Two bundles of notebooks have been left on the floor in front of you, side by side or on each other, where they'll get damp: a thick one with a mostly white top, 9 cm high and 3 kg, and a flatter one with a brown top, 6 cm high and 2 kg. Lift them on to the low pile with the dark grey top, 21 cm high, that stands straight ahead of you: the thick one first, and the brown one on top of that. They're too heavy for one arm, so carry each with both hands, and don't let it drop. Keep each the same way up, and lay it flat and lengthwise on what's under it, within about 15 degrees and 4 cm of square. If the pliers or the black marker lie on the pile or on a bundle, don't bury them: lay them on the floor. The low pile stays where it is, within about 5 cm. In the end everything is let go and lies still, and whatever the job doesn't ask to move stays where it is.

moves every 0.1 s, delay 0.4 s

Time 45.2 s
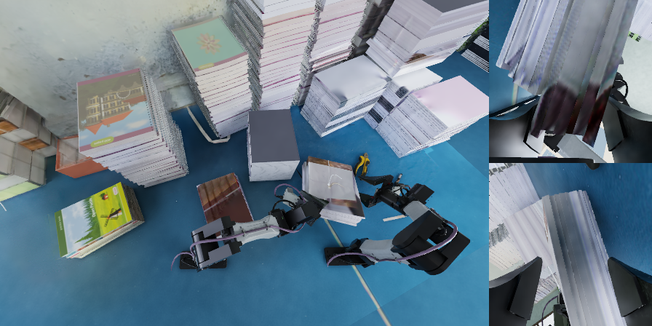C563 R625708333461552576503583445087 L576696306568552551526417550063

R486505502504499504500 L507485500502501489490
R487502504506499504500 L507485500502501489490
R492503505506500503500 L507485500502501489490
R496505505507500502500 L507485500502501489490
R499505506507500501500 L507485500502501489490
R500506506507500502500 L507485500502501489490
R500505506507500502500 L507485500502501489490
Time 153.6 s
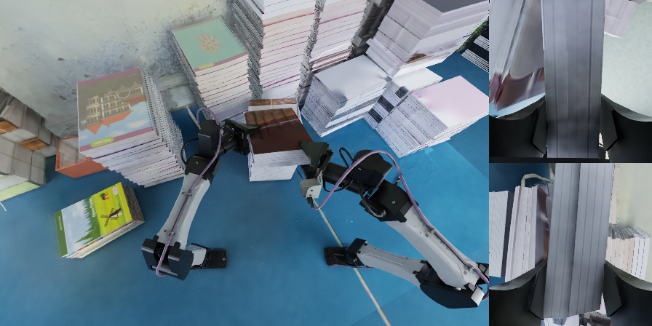C563 R539629334418522553493404528059 L510638359568528568505406534055

R500486549508501503490 L498481560513481502490
R499486549508501503490 L495481558513481502490
R498486548508501503490 L494482557512481502490
R496492537506500503490 L492489545511482502490
R495498527505499503490 L490495533509482502490
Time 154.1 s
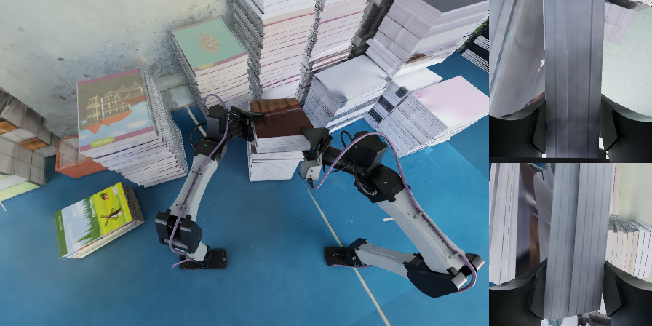C563 R542630347419522555493404528059 L514639374568528568505406534055

R495497520504499504490 L490494526509483502490
R495501520503499503490 L490500526508483502490
R495505521503499503490 L490504526507483502490
R495506521502500503490 L490506526507483502490
R495508521502500504490 L490509526506483502490
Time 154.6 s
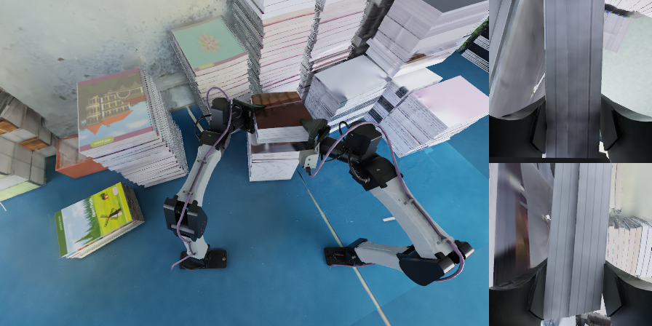C563 R543631355420522556493404528059 L515640383567527569504406533055

R495510521501500504490 L490511525505483502490
R496511521500500504490 L490513525504483503490
R496512521500500504490 L490515524503483503490
R497513521499501504490 L490517524502483503490
R497513521499501503490 L490517523501483503490
R498511520499501503490 L490515522501484503490
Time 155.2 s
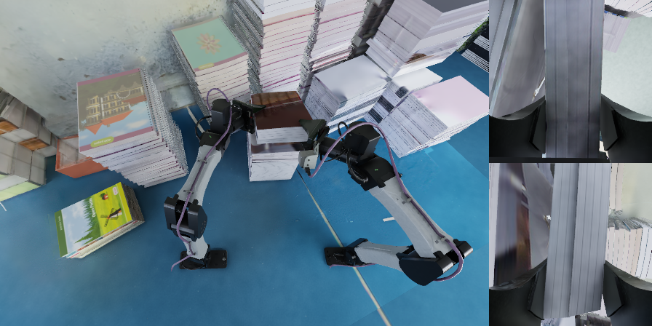C563 R543632356420522555492404527059 L515641384567525570503405531055

R498511520499501503490 L491515522500484503490
R498511520499501503490 L491515522500484503490
R498511520498501503490 L491515522500484503490
R498511520498501503490 L491515522500484503490
R498510520499502503490 L490514521500484503490
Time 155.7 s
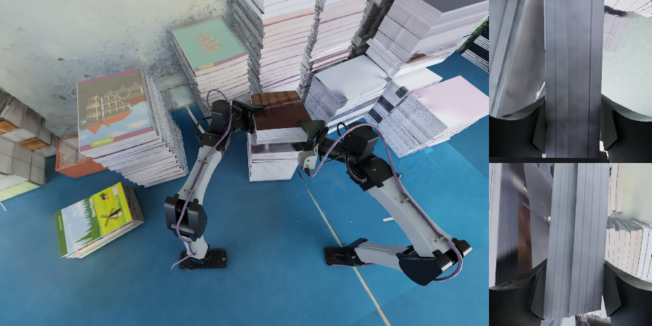C563 R542633356419521555492404526059 L515642384566524571503405530055

R498508517499503503490 L491513519500485504490
R500507515499503502490 L492512517499486504490
R501506513498504502490 L493511514499488504490
R502505511498504501490 L494510511498490503490
R502505510498504501490 L494510510498492503490
R503505509498504501490 L494509508498493503490
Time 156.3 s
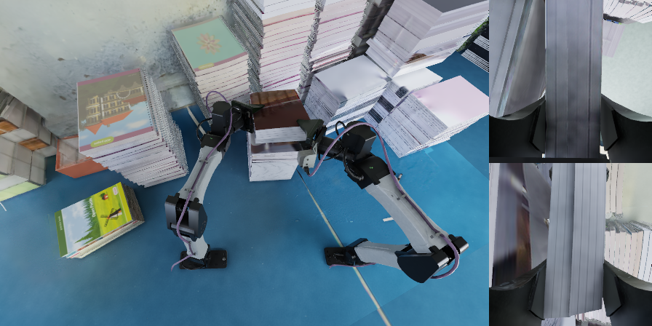C563 R541634358418520553493404526058 L514643387563523574501404528055

R503505509498504501490 L495509508498493503490
R503505509498504501490 L494509508498493503490
R502505509498504501490 L494509507498494502490
R502505509498504501490 L494509507498494502490
R502505509498504501490 L494509507498494502490
R502505509498504501490 L494509507498494502490
R502505509498504501490 L495509507498494503490
R502505509498504501490 L495509507498494502490
R502505509498504501490 L495509507498494502490
R502505509498504501490 L495511507498494502523
R502505509498504501490 L495514506498494502523
R503505509498504501490 L495516505498494503520
R504500507498504502490 L500500500500500500500
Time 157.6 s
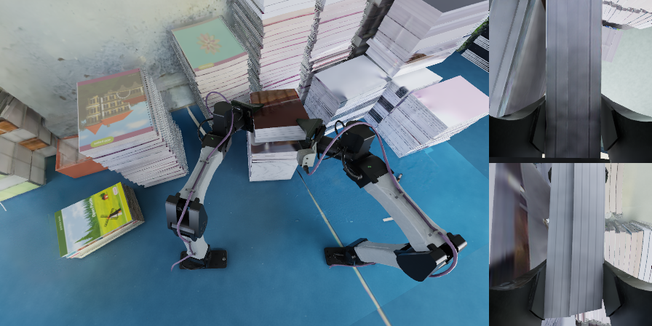C563 R541634359418519553494404526057 L514643388560523576501404528055

R503500507497504502490 L500500500
R504500507498504502490
R504500507498504502490
R503500507497504502490 L500505500498500501500
R503500507498504502490 L500508500497500501500
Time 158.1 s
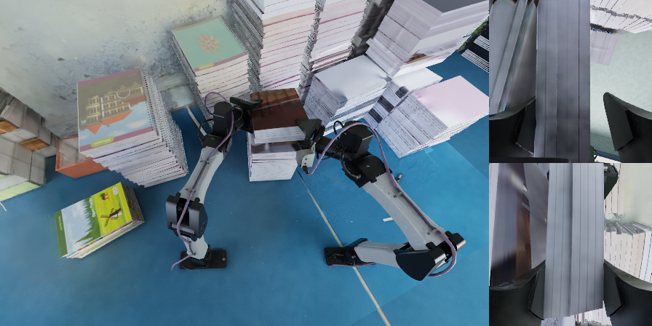C563 R541636359417520553493403525058 L513642389557521579500403526076

R504500507498504502490 L500510500496500502500
R504500507498504502490 L500513500494500502500
R504500507497504502490 L500517500493501502500
R504500507498504502490 L500519500492501503500
R503500507498504502490 L500520500492501503500
R503500507498504502490 L500520499492501503500
R504500507498504502490 L500519499492501503500
R503500507498504502490 L500519500492501503500
R503500507497504502490 L500519500492501503500
R504500507498504502490 L500519500492501503500
R504500507498504502490 L500519499492501503500
R503500507498504502490 L500519500492501503500
R503500507498504502490 L500520500492501503500
R503500507498504502490 L500519500492501503500
R504500507498504502490 L500519499492501503500
R503500507498504502490 L500519500492501503500
R503500507498504502490 L500520500492501503500
R504500507497504502490 L500519499492501503500
R504500507498504502490 L498517498492501503500
R503500507498504502490 L496516497492501503500
R503500507497504502490 L494514494492501503500
R504500507497504502490 L491513492492501503500
R503500507498504502490 L487510487492501503500
R503500507498504502490 L482508483492501503500
R504500507498504502490 L475504476492501503500
R504500507498504502490 L468501471492500503500
R503500507498504502490 L462499469492499503500
R504500507497504502490 L460497471492499503500
R504500507497504502490 L457497475493498503500
R504500507498505502490 L461498483494497503500
R505500507498505502490 L463497484495496502500
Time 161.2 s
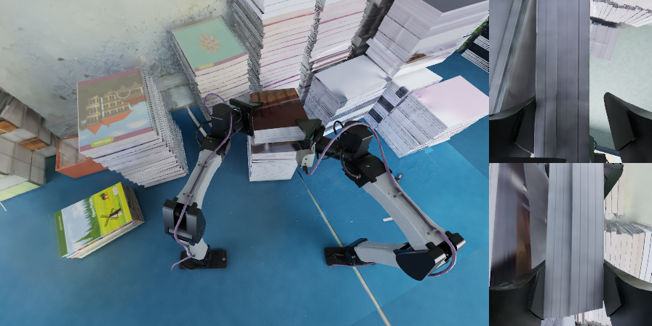C563 R541636359417520553493403525058 L512641384560521577501403526078

R505500506498505501490 L464496485495496502500
R506500506498505501490 L463495484495496502500
R505500505498504501490 L464494485496496502500
R505500504498504501490 L465494486496495501500
R504500503498503500490 L466493486496495501500
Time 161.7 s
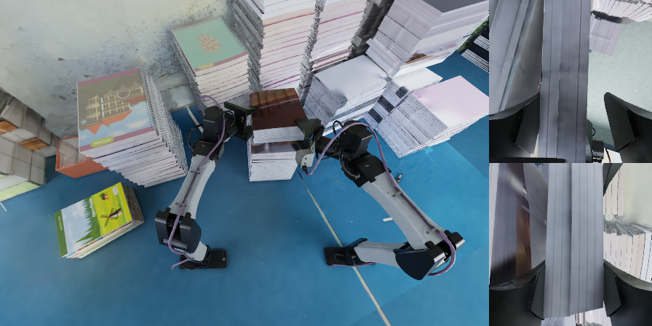C563 R540636359417519552493404525058 L508640378562524575502404529078

R505500503498503500490 L466493486496495501500
R505500503498503500490 L466492486497495501500
R505500503498503500490 L468493488497496501500
R505499503499503500490 L470493490497496500500
R505500503499503500490 L472494492497496500500
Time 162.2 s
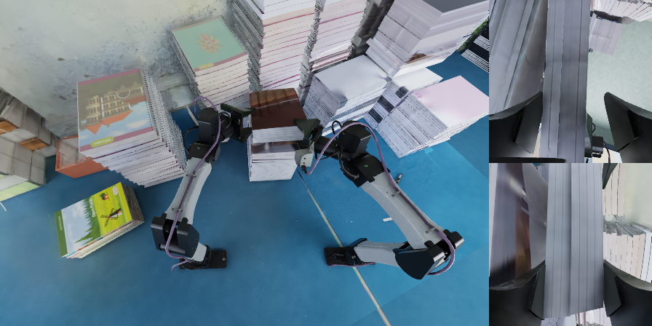C563 R539636359417519552494404526058 L505639375561525575503405530078

R505500502 L472494492497495501500
R505500502 L472494492498495501500
R504500502 L472494492498495501500
R504500502 L476495494498495500500
R504500502 L486502497497497501500
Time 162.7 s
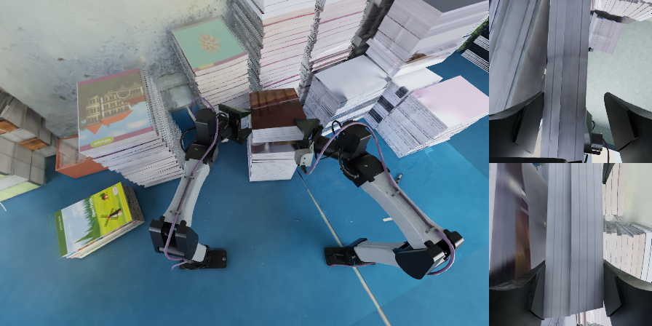C563 R539636359417519552494404526058 L503638374562526574503405530078

R504500502 L501523504492500502500
R504500502 L506537510488501502500
R504500502 L505536510488501502500
R504500502 L504531507490501502500
R504500502 L503519503493501502500
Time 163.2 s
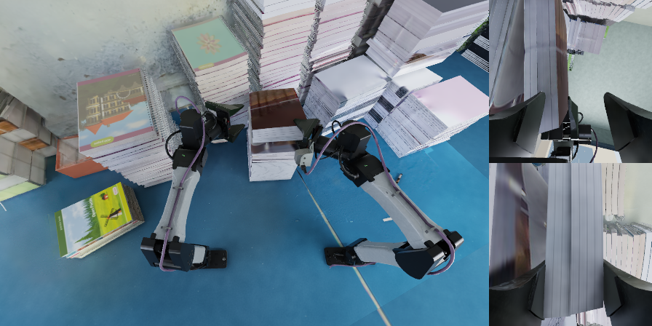C563 R539636359417519552494404526058 L495627369558518580500402522077

R504500502 L502508499497500501500
R504500502 L501503499
R504500502
R504500502
R503503500501502500490
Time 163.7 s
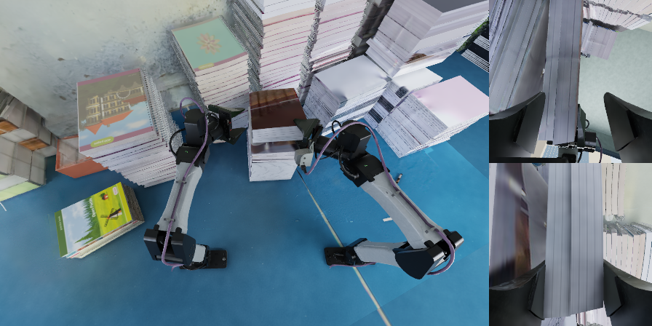C563 R539636359417519552494404526058 L495636372558527577501405532077

R504506499502502500490
R503509498504502501490
R504513497506502501490
R504514496506502501490
R503512496506501501490 L499498500
R503510497505501501490 L499498501
R503510497505501501490 L499497500
R503511497505501501490 L499497500
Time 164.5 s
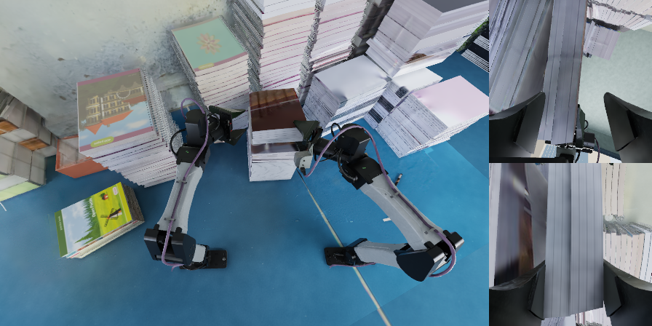C563 R539638359417518553494403523058 L496637372558528577501406533077

R503510497505502501490 L499497500
R503508498503502501490 L499497500
R503505498 L499497500
R503504499 L499497500
R503504499 L500497500
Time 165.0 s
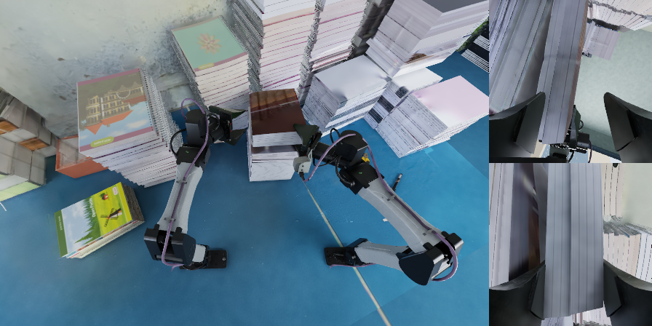C563 R540641358417514554494402518058 L496637372558528577501406533077

R503504499 L500497500
R503504499 L499497500
R503504499 L500497500
R503504499 L500497500
R503504499 L500497500
R503504499 L500497500
R503504499 L500497500
R503504499 L500497500
R503504499 L500498500
R503503503494501500530 L497495496501500500509
R504502507486501499530 L494492492500500500509
R502500509481500498525 L491490488500500500506
R495510505479495496500 L490488485
R486508498483490497500 L488489483
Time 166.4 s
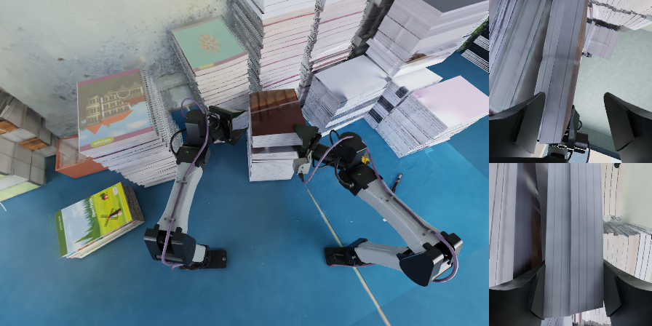C563 R540642358418515555495402519062 L496637372558528577502405533081

R481506494486487498500 L486493483
R481505487492485498500 L486496483496501500500
R481504481498484499500 L488497482496502500500
R483503475502484499500 L489497481495502500500
R485503471502484499500 L489497480495502499500
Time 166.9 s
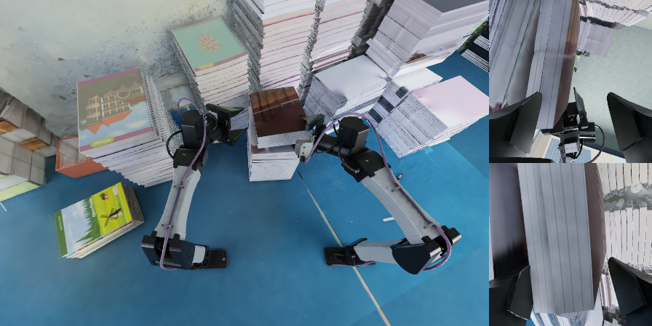C563 R546642364426531559500411546088 L494632369557525578502404529086

R488503466502484499500 L492499484495502499500
R491504461502484499500 L495501488495503499500
R495504456501483499500 L498504492495503499500
R498504451500483499500 L498505493495502500500
R500503447500483498500 L498504494496502500500
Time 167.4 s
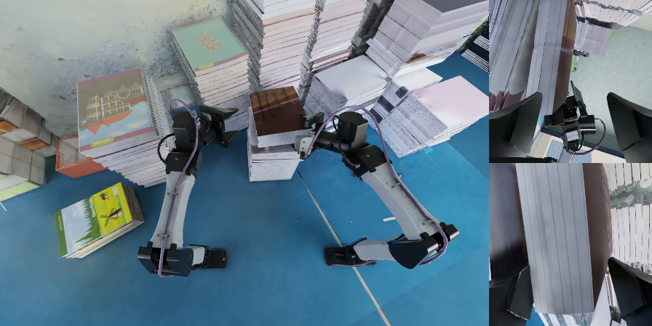C563 R546642365426534558500414551088 L490629365556524579502404528086

R501502443500482498500 L497504495496502500500
R502498440500481498500 L498502495497501499500
R502496439501480498500 L499500496
R495496445502479499500 L500498497
R485513450498477496500 L500497498
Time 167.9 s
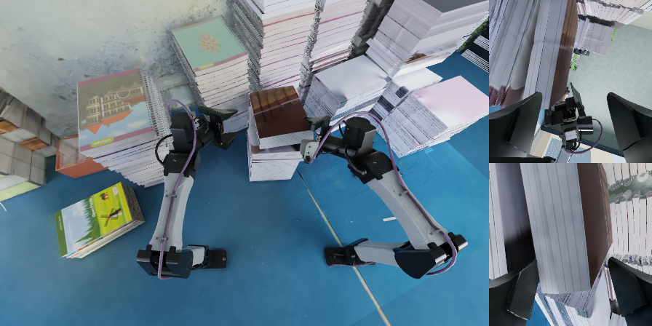C563 R551642361428533561502414550088 L489629363557526578502405530086

R478530457493475494500 L500497499
R477536461491475494500 L500497500
R476533460492474494500 L500498500
R474529459494473495500 L499498500
R472527459495472496500
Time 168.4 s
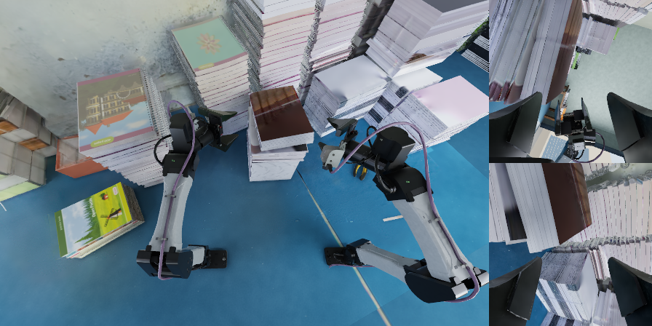C563 R562630350431526568508410543088 L489630362558527576502405532086

R471527460495472496500
R470527461495472496500
R470528461494472496500
R469529464494473496500
R468529466495473496500
